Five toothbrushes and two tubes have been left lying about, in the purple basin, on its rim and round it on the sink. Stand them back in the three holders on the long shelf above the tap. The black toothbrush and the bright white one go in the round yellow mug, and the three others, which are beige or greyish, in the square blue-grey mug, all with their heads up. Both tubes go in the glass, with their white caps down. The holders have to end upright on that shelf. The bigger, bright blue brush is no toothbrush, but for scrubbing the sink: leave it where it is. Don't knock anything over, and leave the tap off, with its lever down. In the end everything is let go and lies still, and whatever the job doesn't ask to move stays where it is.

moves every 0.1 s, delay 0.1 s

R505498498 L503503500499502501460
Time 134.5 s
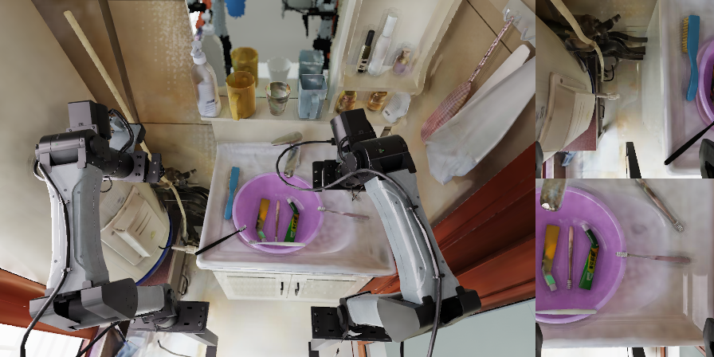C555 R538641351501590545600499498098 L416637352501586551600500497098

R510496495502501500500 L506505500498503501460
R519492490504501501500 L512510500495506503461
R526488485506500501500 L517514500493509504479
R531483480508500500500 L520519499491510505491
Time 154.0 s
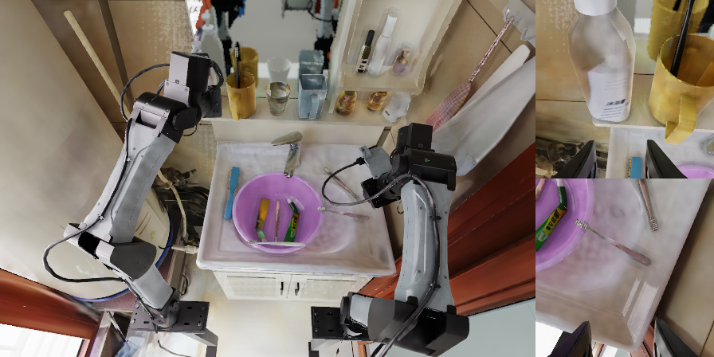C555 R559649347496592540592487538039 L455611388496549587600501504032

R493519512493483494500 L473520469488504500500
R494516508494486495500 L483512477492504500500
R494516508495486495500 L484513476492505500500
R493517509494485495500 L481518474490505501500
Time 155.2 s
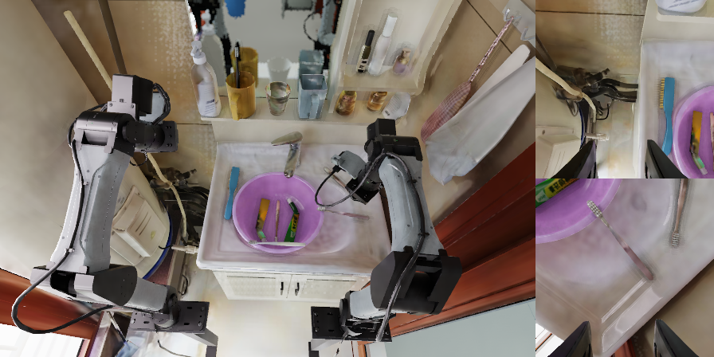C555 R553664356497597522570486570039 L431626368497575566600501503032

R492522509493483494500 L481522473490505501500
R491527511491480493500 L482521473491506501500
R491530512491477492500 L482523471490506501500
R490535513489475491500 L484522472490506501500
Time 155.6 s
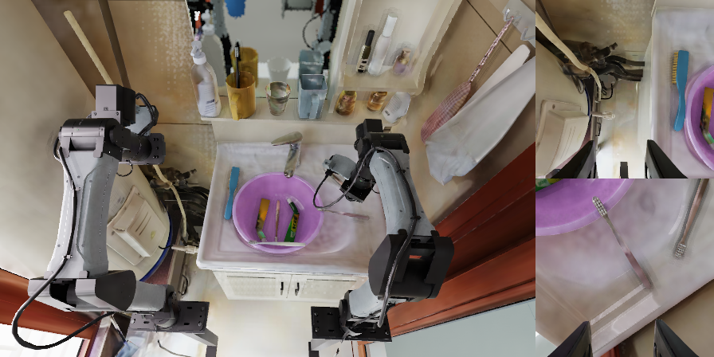C555 R551670359499599516558487581039 L423633360497582557600501503032

R490536513489474491500 L488520475491507501500
R491536511489475491500 L495513483495507500500
R493534510490477492500 L501508489498506500500
R495524506493482494500 L504505492499505500500
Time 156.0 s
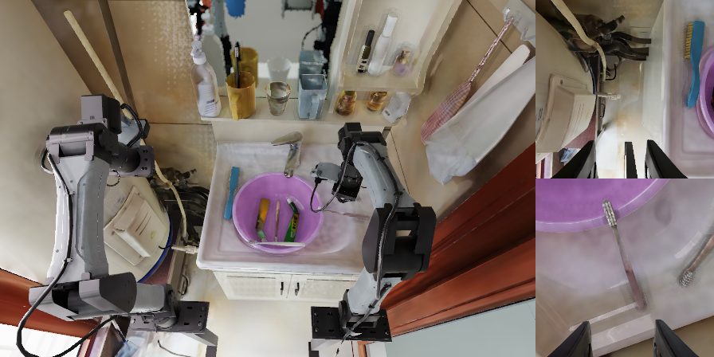C555 R547682363504600506537493593039 L418637355498587550600501501032

R496522504494485495500 L504504493499504500500
R496520503495487496500 L504504494499503500500
R496523502494487496500 L503504494499503500500
R496520500494489497500 L503503495
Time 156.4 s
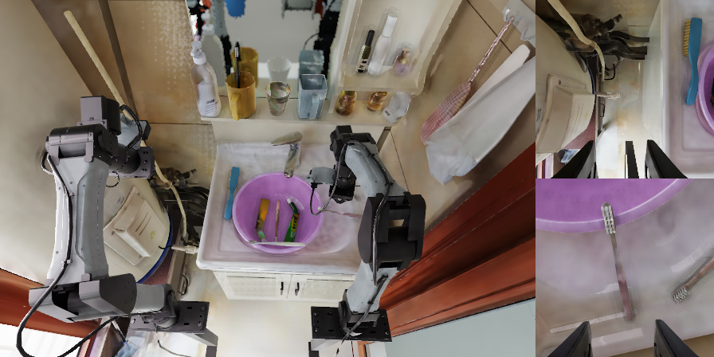C555 R546688365508600503525495597039 L418638354499587550600501499032

R497517499495491497500 L502502496
R497515499496492498500 L501502498
R497515498496493498500
R497516497495493498500
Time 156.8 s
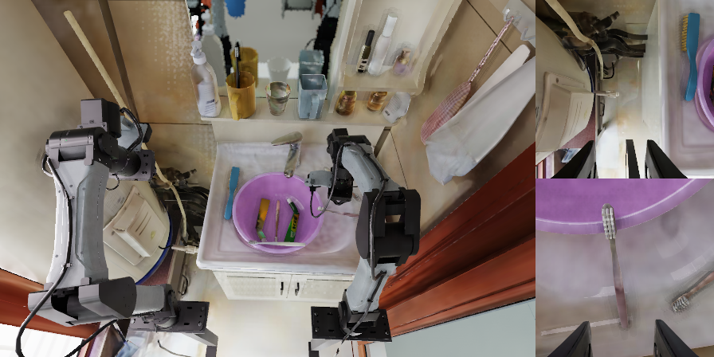C555 R546692366510600502520496598039 L419638353500587549600501497032

R496516498495494498500
R496516498495494498500
R497513498496494499500
R497510497496495499500
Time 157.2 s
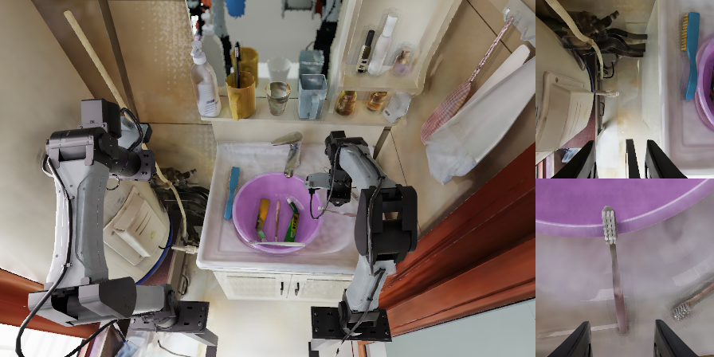C555 R545695366511599500518498598039 L419638353500587549600501497032

R497507497497495499500
R497507497497496499500
R497507497497496499500
R497507497497496499500
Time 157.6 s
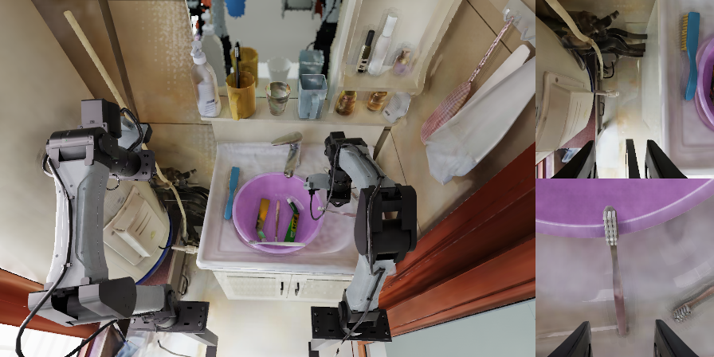C555 R545695366511599500516498599039 L419638353500587549600501497032

R497506498497497500500
R498504498
hold
hold
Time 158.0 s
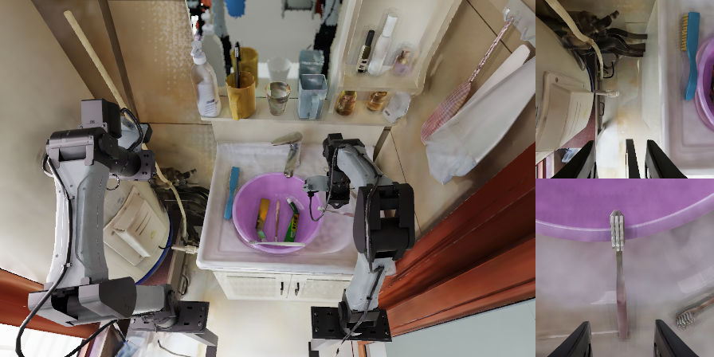C555 R545697365512599498514501599039 L419638353500587549600501497032

hold
R501506499
R502513500
R504524499
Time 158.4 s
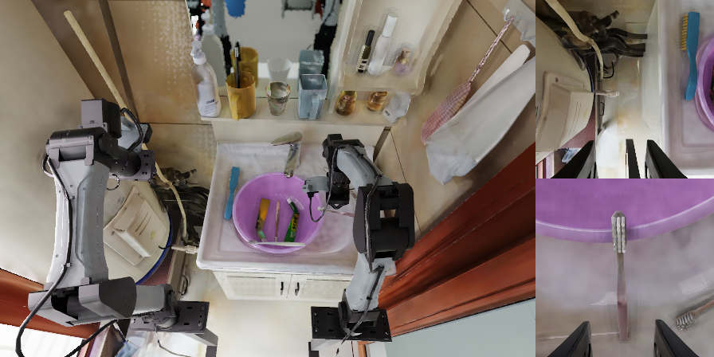C555 R545698365512599498513501599039 L419638353500587549600501497032

R506529498
R506523497
R506520498
R507517500
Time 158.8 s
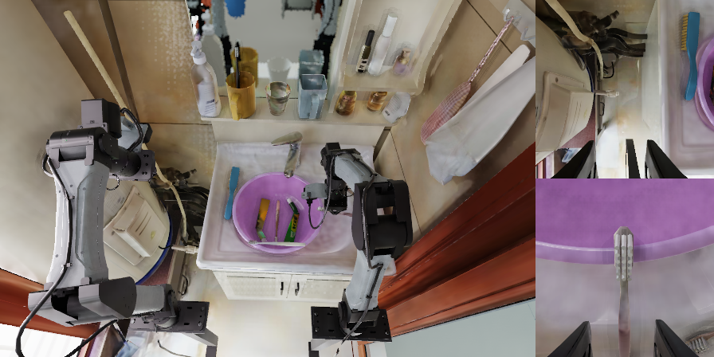C555 R545706364512599498512501599039 L419638353500587549600501497032

R507517499
R507513498
R506510500
R506509501
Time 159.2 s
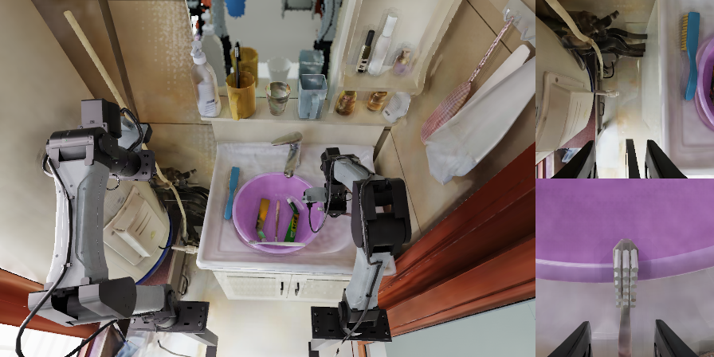C555 R545711364512599498511501599039 L419638353500587549600501497032

R506510500
R506510500
R506507500
R506506500
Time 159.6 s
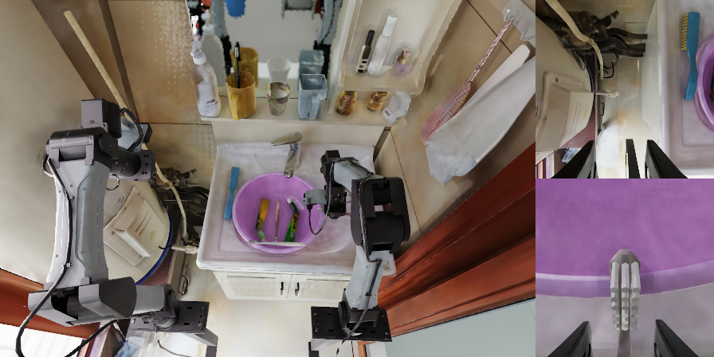C555 R546714364512599498511501599039 L419638353500587549600501497032

R506507500
R506506500
R505504500
R505502500
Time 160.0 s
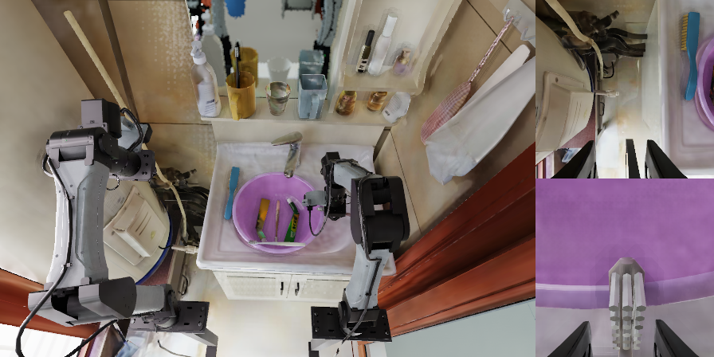C555 R546716364512599498511501599039 L419638353500587549600501497032

R505501501
R505501501
R505500501
R503500501
hold
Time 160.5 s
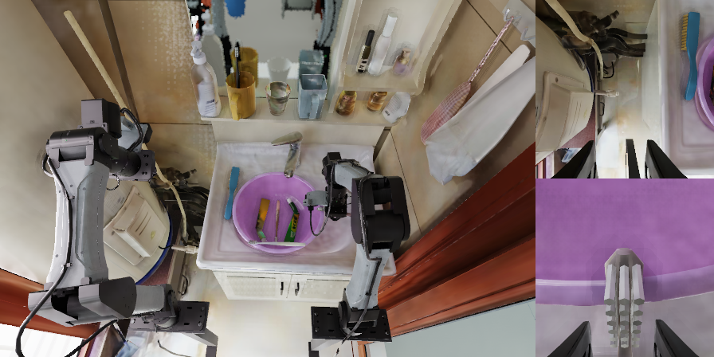C555 R547716364512599497512501599039 L419638353500587549600501497032

hold
hold
R501500501501500500469
R501500501501500500469
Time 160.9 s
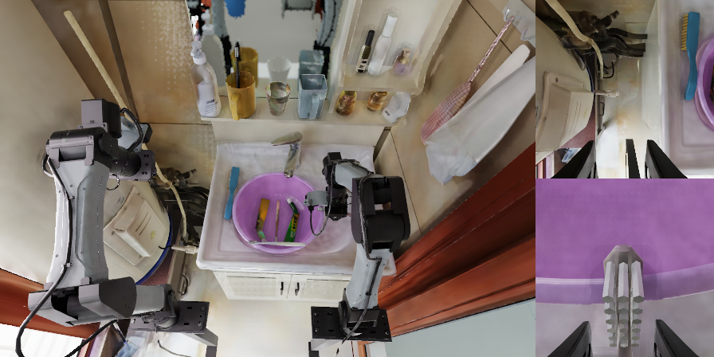C555 R547717364512599497513501599030 L419638353500587549600501497032

R500500499500500500487
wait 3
R502495499
R504490499
R509481500500500500490
